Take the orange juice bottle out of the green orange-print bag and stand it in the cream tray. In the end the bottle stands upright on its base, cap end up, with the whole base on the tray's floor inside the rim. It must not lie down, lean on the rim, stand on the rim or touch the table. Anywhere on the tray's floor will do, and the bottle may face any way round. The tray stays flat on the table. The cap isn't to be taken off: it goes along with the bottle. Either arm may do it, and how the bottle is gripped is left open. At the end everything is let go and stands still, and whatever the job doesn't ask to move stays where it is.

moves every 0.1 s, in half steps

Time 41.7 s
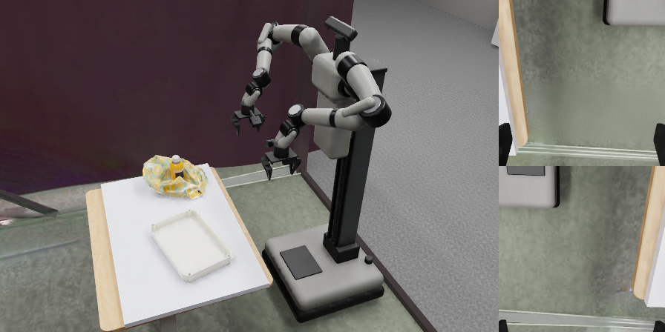C535 R499756678501600499407500463090e527670750 L530756596501600500593500536090e598669563

B505501503
B510501508
B515502512
B518503514
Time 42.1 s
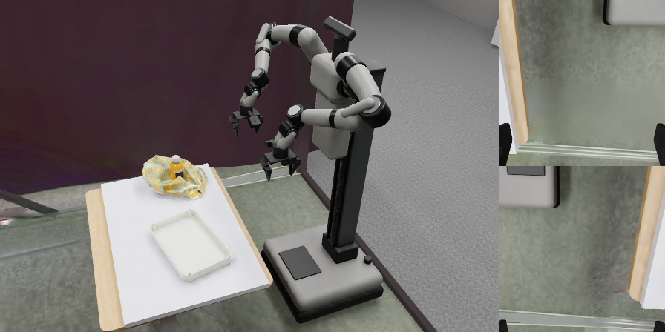C535 R497756676501600499408500462090e525670748 L529756595501600500593500537090e597669562

B518503514
B518503514
B518503514
B518503514
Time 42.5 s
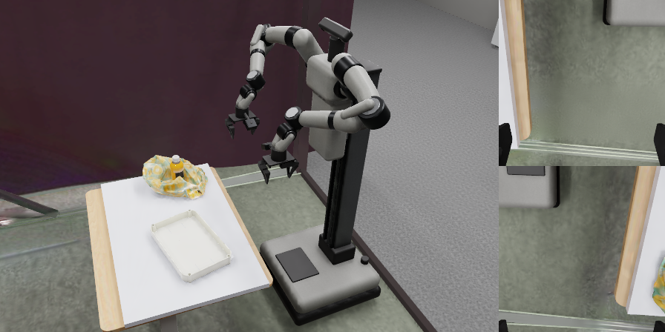C535 R493756671501600499409500459090e518670744 L527756591501600500592500540090e596669560

B519503514
B519503514
B519503514
B519503514
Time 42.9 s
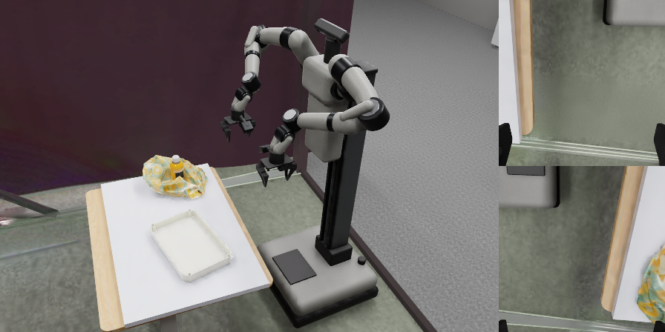C535 R488756666501600499410500456090e512670739 L525756586501600500590500543090e595669558

B519503514
B518503514
B518503514
B518503514
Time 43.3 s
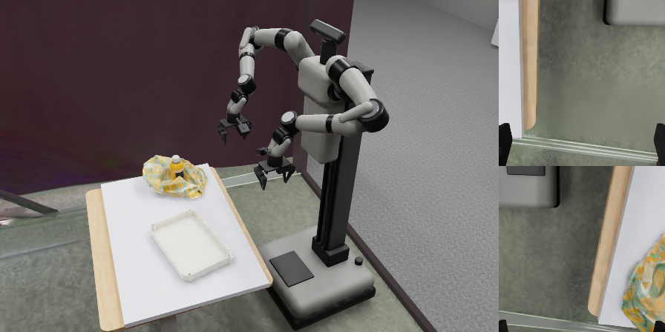C535 R484756660501600499411500453090e505670735 L523756582501600500589500545090e594669556

B519503513
B519503514
B519503514
B519503514
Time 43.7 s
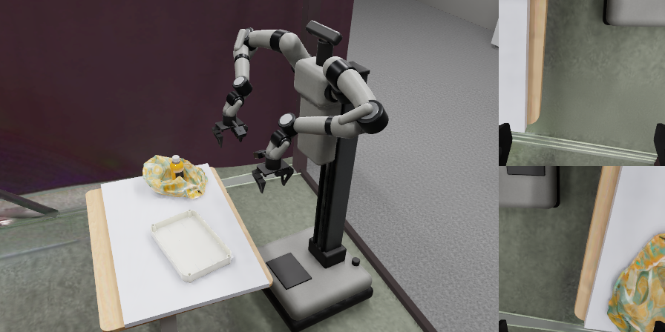C535 R480756655501600499413500451090e499670730 L521756578501600500588500548090e593669553

B519503514
B519503514
B518503514
B518503514
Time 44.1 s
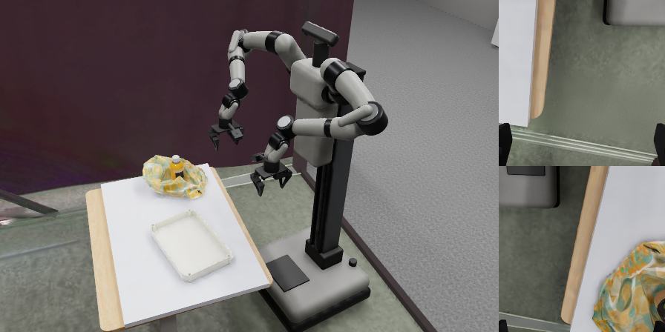C535 R476756649501600499414500448090e493670725 L520756573501600500586500551090e592669551

B518503514
B519503513
B519503513
B519503514
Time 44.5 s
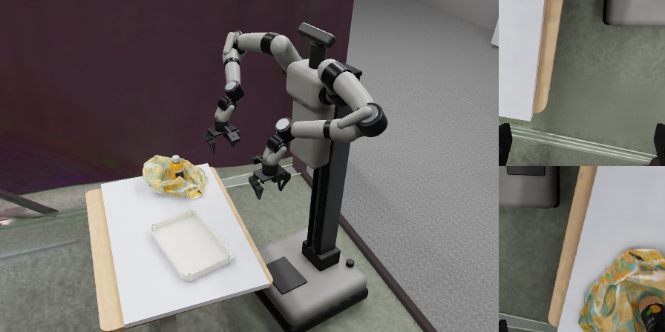C535 R473756643501600499416500446090e487670719 L518756569501600500585500553090e591669549

B519503514
B519503514
B518503514
B518503514
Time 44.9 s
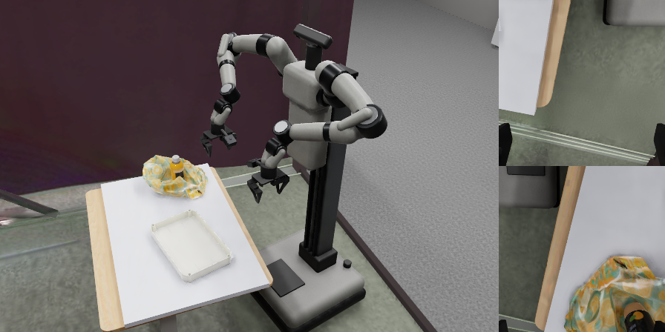C535 R469756637501600499417500444090e482670714 L517756564501600500583500555090e591669546

B518503514
B519503514
B519503514
B514502509
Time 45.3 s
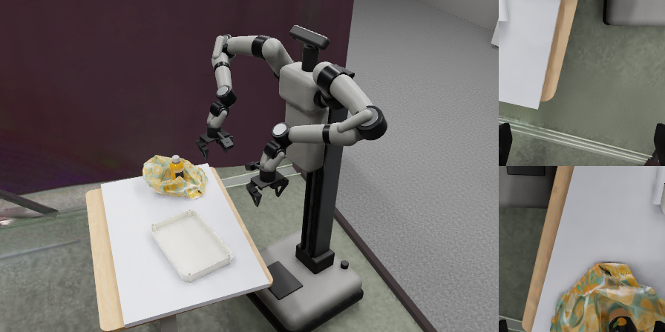C535 R466756631501600499419500441090e477670709 L516756560501600500582500558090e590669544

B509501505
hold
hold
hold
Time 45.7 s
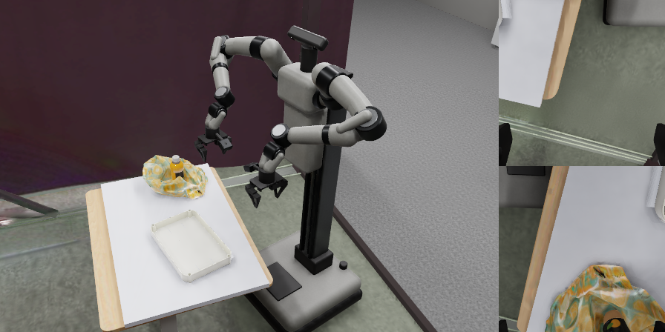C535 R465756630501600499420500441090e475670707 L515756559501600500581500558090e589669543

hold
R482504512
R464508524
R441510539502504501494
R438514547503504500494
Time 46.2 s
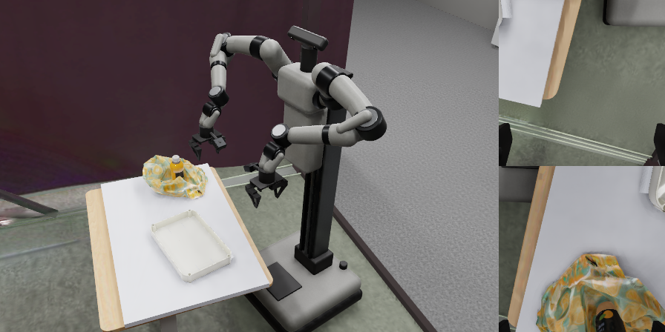C535 R457757634500600498420499440085e476668709 L515756558501600500581500558090e589669543

R448512539e513476509
R448514539e511478505
R440508536
R434504535
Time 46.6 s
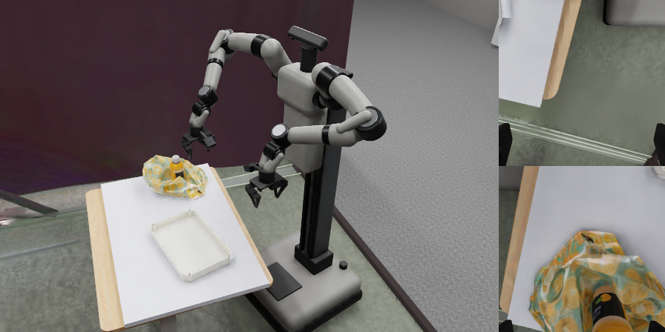C535 R447760641502600499420501440083e478665711 L515756558501600500581500558090e589669543

R437508541500504503492
R439512542502502501492
R444514541500502500495
R447512541
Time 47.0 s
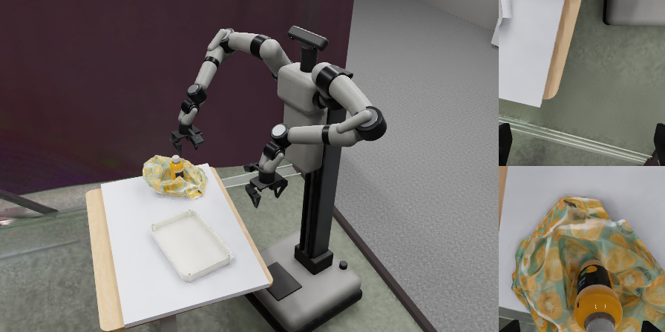C535 R435762648500600499419500441074e479665712 L515756558501600500581500558090e589669543

R453512536
R458510532
R467508526
R480506515
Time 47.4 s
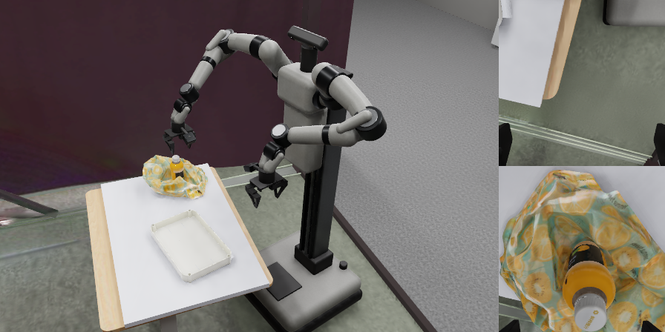C535 R428763654500600499419500442074e478665712 L515756558501600500581500558090e589669543

R484506513502500501494
R485506511502500501494
R482504512
R485504507
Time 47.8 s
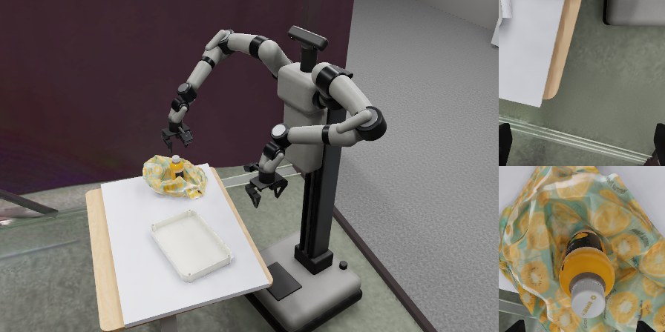C535 R425764656500600500418500442068e478666712 L515756558501600500581500558090e589669543

R488504504
R490506503
R490504503
R490504503
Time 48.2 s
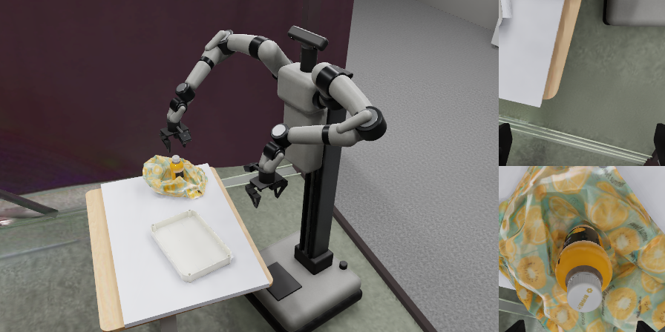C535 R423764658500600500418500442068e478666712 L515756558501600500581500558090e589669543

R490504503
R494502501
R500502497
R501502496
R498502496
R498502496
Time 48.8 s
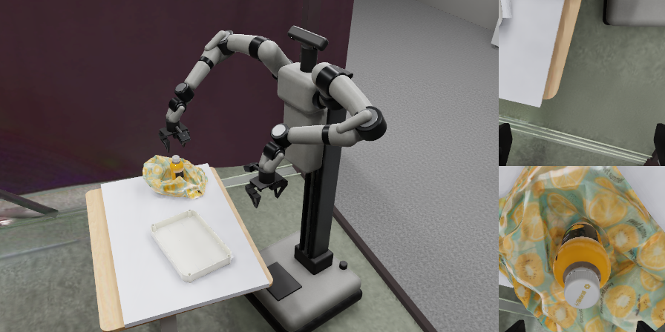C535 R422764658500600500418500442068e478667712 L515756558501600500581500558090e589669543

hold
hold
hold
R498518503
R494536508
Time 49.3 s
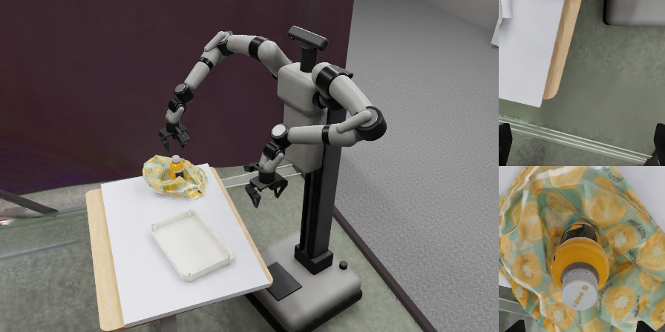C535 R422766658500600500419500442068e477668711 L515756558501600500581500558090e589669543

R497554508498500499492
R498558503498500499492
R498548499498500499493
R501540496
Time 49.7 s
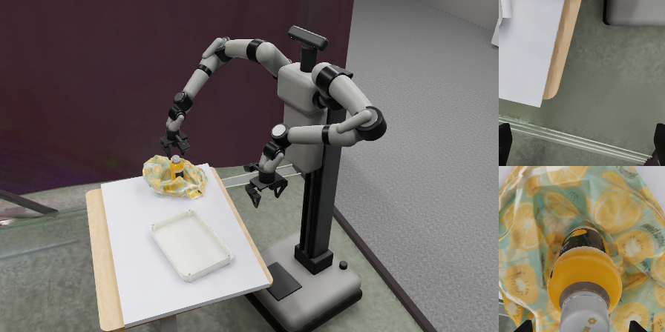C535 R421776660502600500418501442058e475673710 L515756558501600500581500558090e589669543

R498526496
R500520497
R498510496499500502460
R497504498499500502460
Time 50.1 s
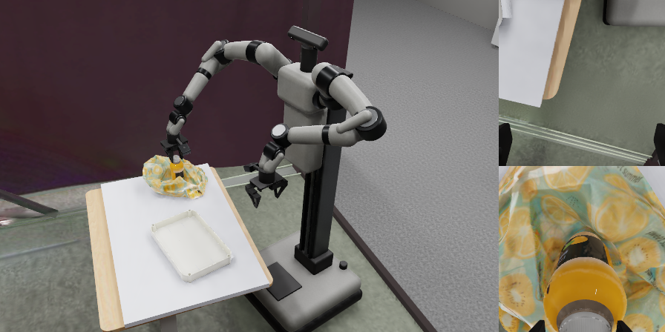C535 R422780659502600500419502442038e474676709 L515756558501600500581500558090e589669543

R497500498499500502460
R496500499500500503468
R496500499500500503469
R496498499499500502469
R498498499
R498484499
R498470499
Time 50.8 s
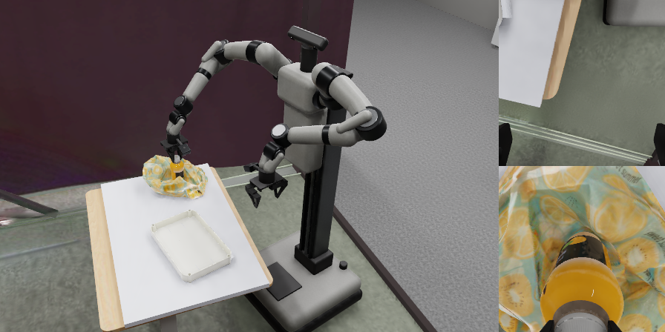C535 R422779659502600500419501441032e475675709 L515756558501600500581500558090e589669543

R499442502
R493414503
R489392505
R491384506
